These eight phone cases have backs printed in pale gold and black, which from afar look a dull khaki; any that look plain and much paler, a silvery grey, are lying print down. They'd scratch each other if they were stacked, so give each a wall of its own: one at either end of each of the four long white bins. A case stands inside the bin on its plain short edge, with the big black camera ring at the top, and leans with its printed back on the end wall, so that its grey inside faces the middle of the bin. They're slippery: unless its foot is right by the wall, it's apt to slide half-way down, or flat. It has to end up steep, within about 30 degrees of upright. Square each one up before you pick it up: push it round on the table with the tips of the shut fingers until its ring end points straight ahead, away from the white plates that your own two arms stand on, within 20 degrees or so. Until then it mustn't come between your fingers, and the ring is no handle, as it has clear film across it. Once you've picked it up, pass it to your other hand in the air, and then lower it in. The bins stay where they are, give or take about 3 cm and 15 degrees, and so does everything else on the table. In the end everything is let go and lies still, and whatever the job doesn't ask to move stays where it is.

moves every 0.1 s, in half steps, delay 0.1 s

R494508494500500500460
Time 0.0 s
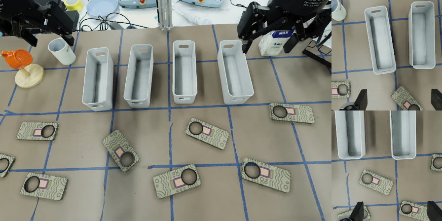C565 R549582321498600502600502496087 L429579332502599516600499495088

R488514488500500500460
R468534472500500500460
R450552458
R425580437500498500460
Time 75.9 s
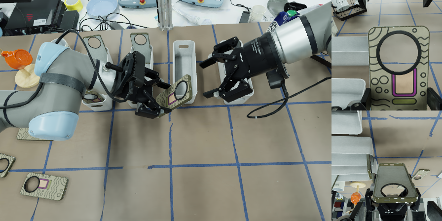C565 R515599314421562499501500400087 L498619314579561501501500400077

R492506498
R486510498
R468524496498498500500
R454536494
R444546497
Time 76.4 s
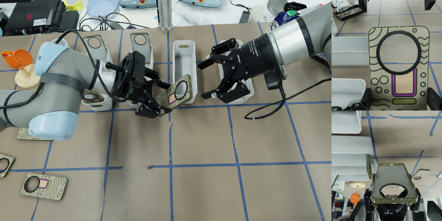C565 R513600314421562499501500400087 L498619314579561501501500400077

R436552497
R442548499
R450540498
R470526498500500500460
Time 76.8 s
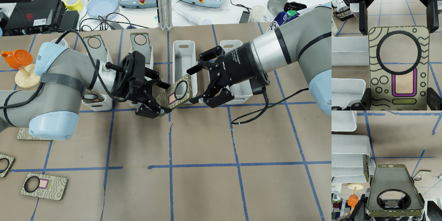C565 R505606313421562498502499400087 L498619314579561501501500400077

R488512500500500500460
R498504500500500500460
hold
R502500500498500500460
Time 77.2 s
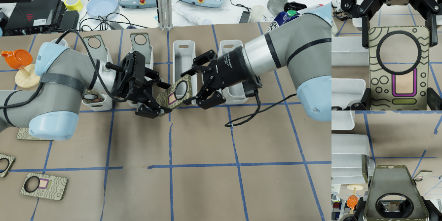C565 R504607313421562498502500400079 L498619314579561501501500400077

R502502500498500500460
R502502500498500500460
R502502500498500500460 L500500500500500500514
L500502500500500500512
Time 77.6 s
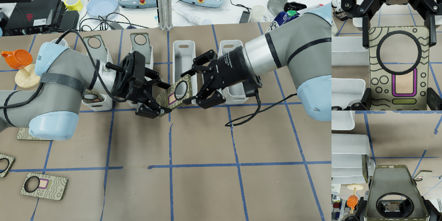C565 R504607313421562498502500400078 L498619314579561501501500400076

L492494500500500500512
L482486500500498500512
R508502510498504498490 L452472496498498502511
R514502520496510496490 L424456493496496504500
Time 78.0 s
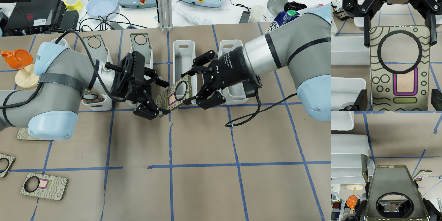C565 R504607313421562498502499400078 L497619314579561501501500400088

R532504550490524490490 L388468475488486510460
R549504576486536484490 L360484459480476516460
R573508611478554476490 L335514440470464524460
R593508641474568470490 L319538422462456530490
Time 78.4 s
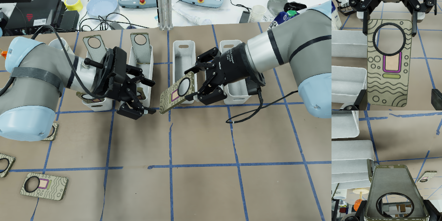C565 R508608319424565503491494401078 L483615311576565503508495400076

R610510663468580466490 L309556410458450534460
R620510677466586464490 L303566404454446536460
R626510685464590462490 L301570398454444536460
R630510689464592460490 L301572396456442536460
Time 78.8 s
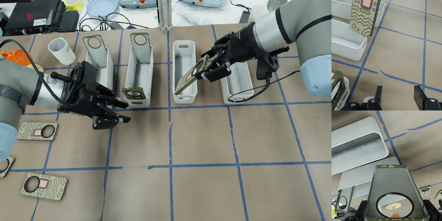C565 R519609335436575514463486408078 L462621302566575505527482405044

R632510689464594460490 L303572392458440536461
R632510689464594458490 L303572390460440536475
R630510687464594458490 L305572388462438536489
R630512685464594460490 L307572386464438536492
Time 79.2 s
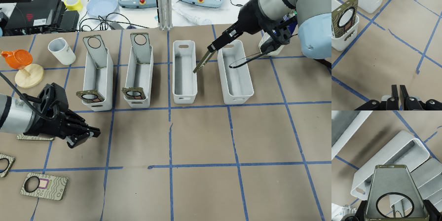C565 R536610361460589523425483436078 L435630289551586506556473422002

R628512683464592460490 L307570384466438536500
R628512681464592460490 L309570380468436536500
R616510665468584462490 L309570378472436534500
R603510647470576466490 L311570376474436534500
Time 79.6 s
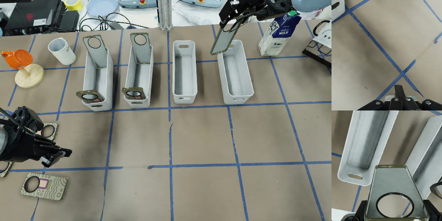C565 R550611380481596520406488467078 L414638277537593505575473440000

R581508613476558474490 L313568374476434534500
R561508585482544480490 L315568372478434536500
R539506554488528486490 L317566372480434536500
R522504530494516492490 L319566372480436536500
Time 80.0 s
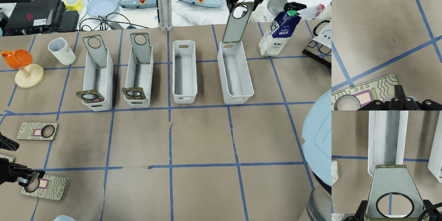C565 R560612395497599512400498494078 L391646262522597504592481465000

R512504516496508496490 L337560382482442532500
R506502508 L353554393484448530500
R504502504 L387542415488458522500
L415532435492468518500
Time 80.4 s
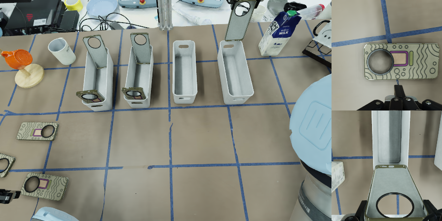C565 R562612398500599510400500499078 L369654247506600500600494493000

L446520457494480510500
L470514474496488506500
L484508486498494502500
L494504492
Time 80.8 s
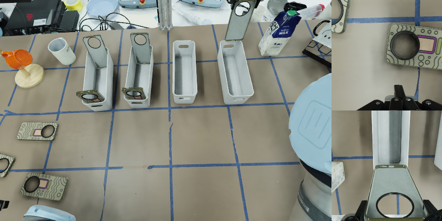C565 R562612398500599510400500499078 L362656242502600498600498501000

L498504496
hold
hold
hold
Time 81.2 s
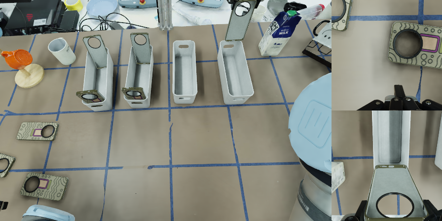C565 R563612398500599510400500499078 L362656242502600498600498502000

hold
R498512500 L502514498
R498524500 L502528498
R498554500 L500560500
R498582500 L500586500
R498604498502500502490 L500590500
R498618498 L500584500
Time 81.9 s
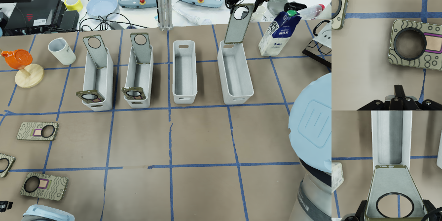C565 R563618398500599510400500499078 L362662242502600498600498502000

R496620498 L502560512
R498616498 L502538524502500502500
R498598498 L500520544
R498580498 L501510562
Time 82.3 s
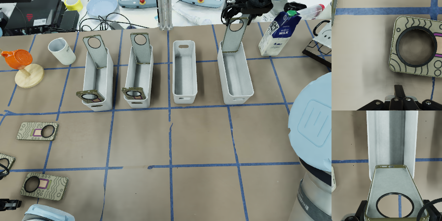C565 R562633398499599511400499499078 L362671243501600498600499502000

R498554498 L501504580
R498534498 L501500592502500504500
R500520500500500500514 L509498608
R500512500500500500509 L515498620
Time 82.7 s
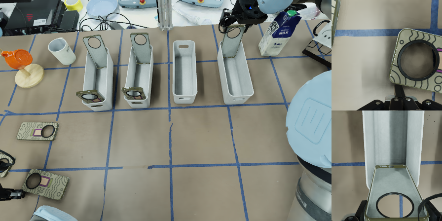C565 R562639398499599511400499499078 L362671253501600499600499502000

R500506500500500500509 L529498628
R500504500500500500509 L539498630
R500488498500500500509 L555498627
R500476496 L567498623
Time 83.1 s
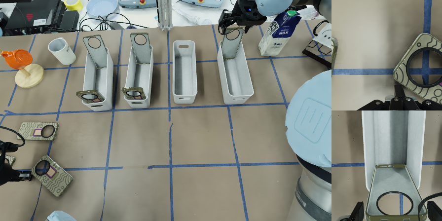C565 R562640398499599511400499499087 L366671268500600499600500502000

R500442492 L583498615
R500408488 L593500607
R500376480 L605500595
R500362472 L611500585
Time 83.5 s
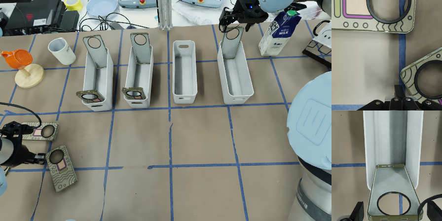C565 R562636397499599510400499499087 L374671280500600499600500502000

R500376472 L601498567
R500394474 L586498551
R500426480 L560488533
R500450488 L538480522
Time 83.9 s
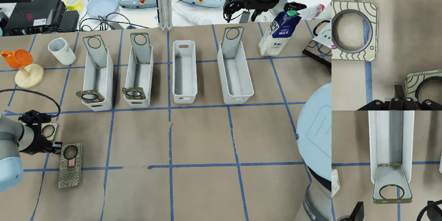C565 R562622394499599510400499499087 L386671288500600499600500502000

R500468492 L522458506
R500480496 L512438496
R500484498 L524444468502500500540
R500488500 L539454442502500500540
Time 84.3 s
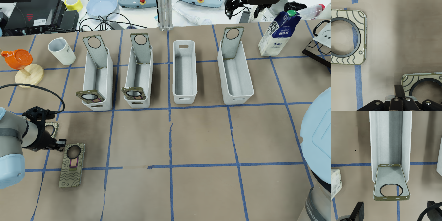C565 R562619393499599510400499499087 L390668289500600499600500502000

R500488500 L555474415502500500540
R500488500 L569488397500500500540
R500490500 L563496407500500500540
R500490500 L555500421500500500540
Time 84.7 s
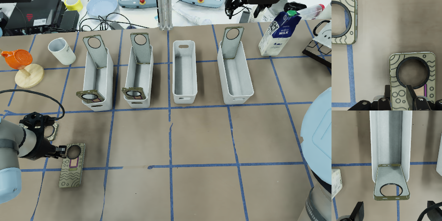C565 R562618393499599511400499499087 L395663281500600500600500502033

R500490500 L538502448500500500540
R500490500 L524502468500500500540
R500492500 L512500482500500500539
R500494498 L506500492500500500525
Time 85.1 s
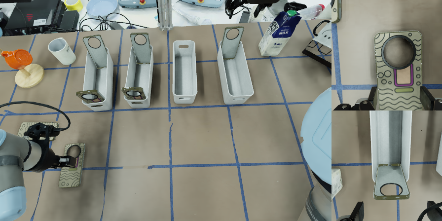C565 R562618393499599511400499499087 L401664273500600500600500502076

R500496498 L502500496500500500512
L502498498500500500508
hold
hold
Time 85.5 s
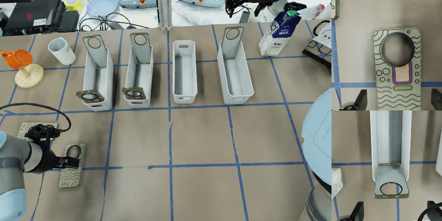C565 R562617393499599511400499499087 L401664272500600500600500502088

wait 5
R500498498500502502500 L502512500500498500500
R498498496 L502522500500494500500
R492496486496508504500 L504542500500492500500
R488494478494512506500 L504560500500492500500
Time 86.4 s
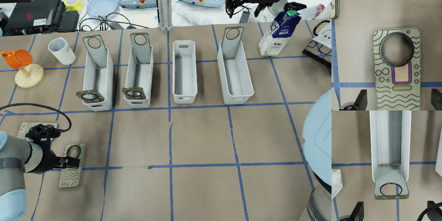C565 R562617393499599511400499500087 L401665272500600500600500503088

R480492464490518508500 L504562500500494500500
R474490454488524512500 L502560498
R465488440484530514500 L502544498
R457486428482536518500 L502530498
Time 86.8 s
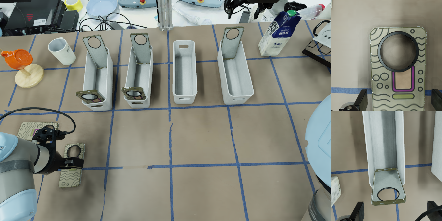C565 R560616389496600508400496506087 L402671273500600500600500505088

R451482416478542520500 L500516498500500500460
R445480409476546522500 L500506498500500500460
R441478401474550524500 L500502500500500500460
R439476397474552524500 L500498500
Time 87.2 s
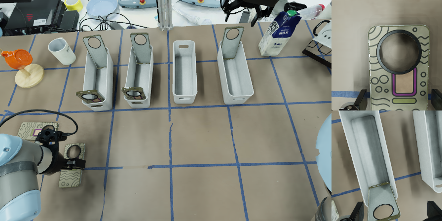C565 R554614379487599500404488526087 L402674272500600500600500505077

R437476395472554524500 L500486500500500500460
R437476395472554524500 L500472500500500500460
R439476395472554524500 L508436504502504498460
R439476395472554526500 L518406508504508496490
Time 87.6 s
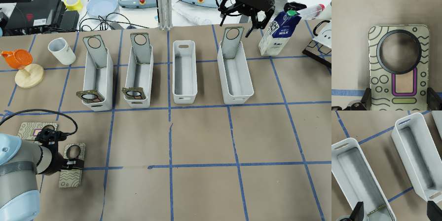C565 R547611366477597493414482548087 L402671272500600500600500505076

R439476395472554526500 L554390525510524490490
R439476395472554526500 L590382541518540484490
R437476397472554526500 L631390559526560476490
R437476397472554524500 L663398570532574472490
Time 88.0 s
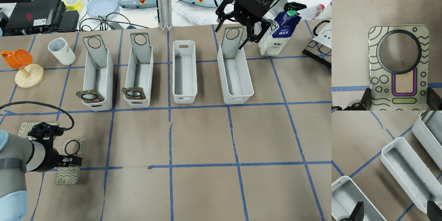C565 R539608354464593489429480568087 L409659276505600505600496494076

R437476397472554524500 L683404578536584468490
R439476397472554524500 L695408584538588466490
R439476397472554526500 L701412586538592464490
R439476397472554526500 L703412586538592464490
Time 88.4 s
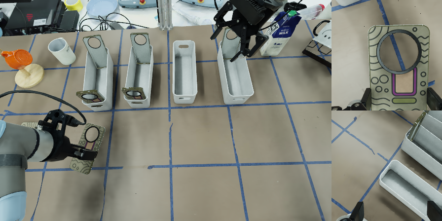C565 R532605341452587489448483584087 L431647285522597514590486459076

R439476397472554526500 L705414588540592464490
R439476399472554526500 L705414586540592464490
R441476403474552524500 L705414586540592464490
R445478407474550522500 L705414586540594464490
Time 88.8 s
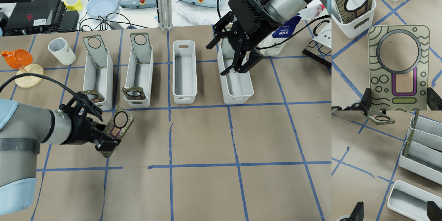C565 R525603331442581491467487594087 L452638295540590517569483430076

R449480416476544520500 L705416586540592464490
R455482424480540518500 L703416586540592464490
R463486438482534516500 L687424576536584468490
R470488448486528514500 L669432570532576470490
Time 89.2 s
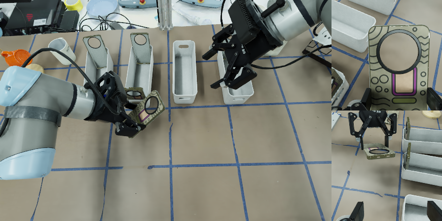C565 R518600319433574496489495599087 L480627306560579511530490405076

R478492462490522510500 L633448555526560476490
R484494472492516508500 L600460541520546482490
R490496482494510504500 L564476527512530488490
R494498490496506502500 L538486516508518494490
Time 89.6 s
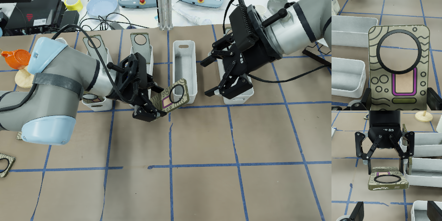C565 R516599315430571499497499600087 L494621312569572503507498400076

R496498494 L520494510504508496490
L510498506
L504500504
hold
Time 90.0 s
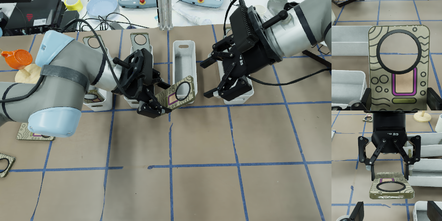C565 R516598314430571499499500600087 L497619313571571501502500400076

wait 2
R494508498
R488514498
R474530498
R462542498
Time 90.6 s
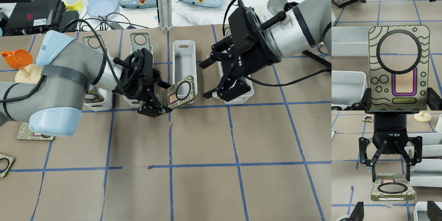C565 R515599314430571499499500600087 L498619314571571502502500400076

R452552498
R446558499
R450552498
R458546498
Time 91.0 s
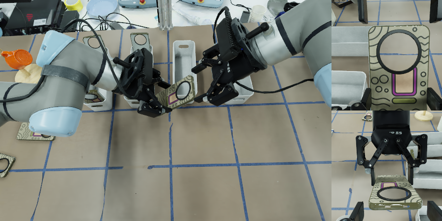C565 R509605314430571499499500600087 L497619314571571502502500400076

R474528500500498500460
R490514500500498500460
R498504500500498500460
hold
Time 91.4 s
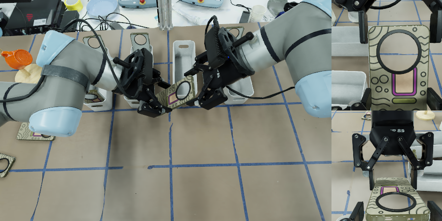C565 R506608313430571499498500600080 L497619314571571502502500400076

R502500500500500500460
R502500500498500500460
R502502500498500500460
R502502500498500500460 L502500500500500500514
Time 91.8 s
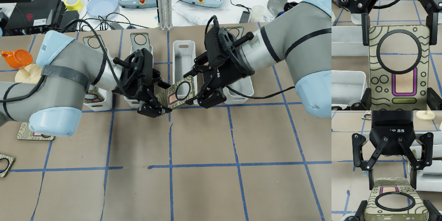C565 R506608313430571499498500600078 L497620314571571501502500400077

L502500500500500500512
L492492500500500500512
L484484500500500500512
R508502502502496498490 L454464498500498502511
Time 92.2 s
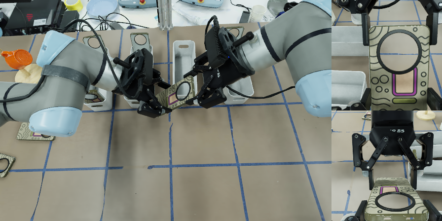C565 R506608313429571499498500600078 L497619314571571501502500400088

R514502506506490496490 L428446497498496502500
R534502514514476488490 L386458489494486506460
R554504519520462482490 L352474483490476510460
R582506529530442472490 L320502476486466514460
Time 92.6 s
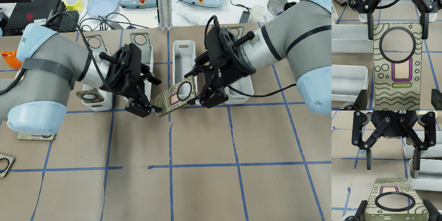C565 R507608314431572497494498600078 L489615313570572502504499400088

R604508537538426464490 L298528468482456518490
R622510543544412458490 L284544462480452520460
R634510547548402452490 L276554460478448520460
R642510549550398450490 L272558458476446520460
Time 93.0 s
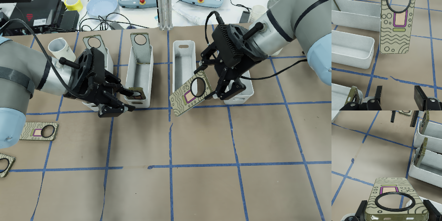C565 R518609318444582491466487593078 L466617311564577508521493402048

R646510551552394448490 L272560458476444522460
R648510553552394448490 L272560458476444522461
R651508555554394447490 L272560458476444522475
R649508557552394448490 L270560456476444522489
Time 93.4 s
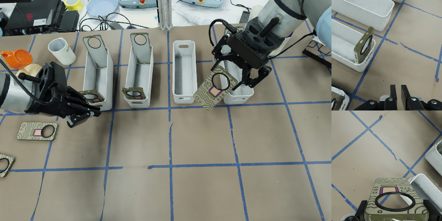C565 R538611324470595492423481561078 L435624306552584515546487412008

R647506557552396450490 L270562456476444522492
R630504549546408454490 L270562456476444522500
R616504543542418460490 L270560456476444522500
R590502533532436468490 L270560456476444522500
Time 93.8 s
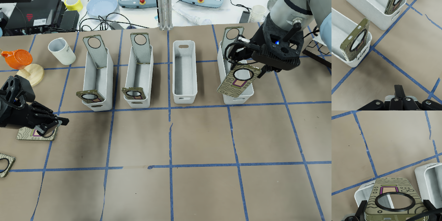C565 R552612330489599502404488525078 L410631302542589517564484425000

R568502525524452476490 L270560456476444522500
R544500516516470484490 L270562456476444522500
R526500510510482490490 L270562456476444522500
R514500504506490494490 L270562458476444522500
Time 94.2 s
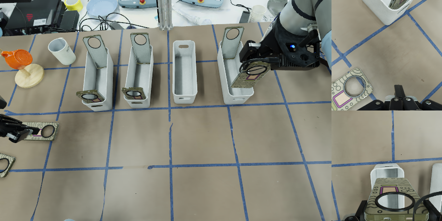C565 R562612333499599513400498501078 L379639296528595516583485446000

R508500502 L268560458476444522500
R506500500 L268560458476444522500
R504498500 L268560458476444522500
L270558458476444522500
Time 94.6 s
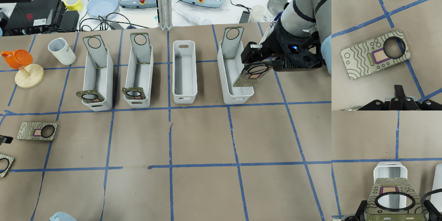C565 R562612334500599514400500499078 L351646291516598511594489468000

L270558458478446522500
L292554462480450520500
L312548466482456518500
L354538473486464514500
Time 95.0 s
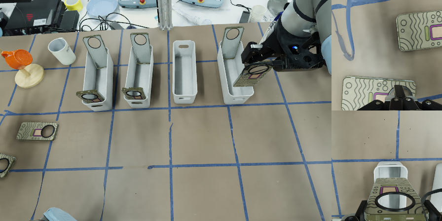C565 R563612334500599514400500499078 L325653287505600504599495490000

L388530479488474510500
L428520487492482508500
L458512492496490504500
L478506496498494502500
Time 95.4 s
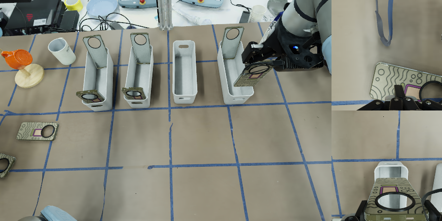C565 R563612334500599514400500499078 L313656284501600500600499500000

L490504498
L494502500
hold
hold
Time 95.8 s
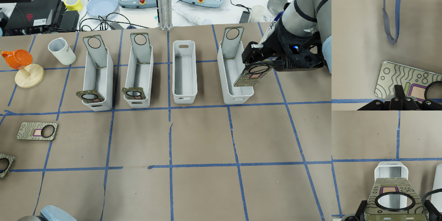C565 R563612334500599514400500499078 L311656284500600500600500502000

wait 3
R500514500 L500506510
R498526500 L500510520
R498556500 L500524548
R498582500 L501536574
R498604500 L499560578
R498618500 L499580574
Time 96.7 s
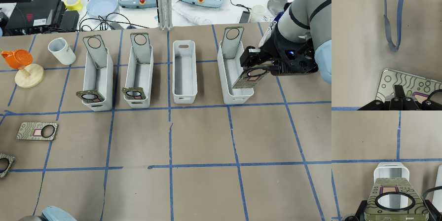C565 R563617334500599514400500499078 L311659289500600500600500502000

R498620500498502500490 L500580552
R498618500 L500574534
R498598498 L498552506
R498580498 L492534486
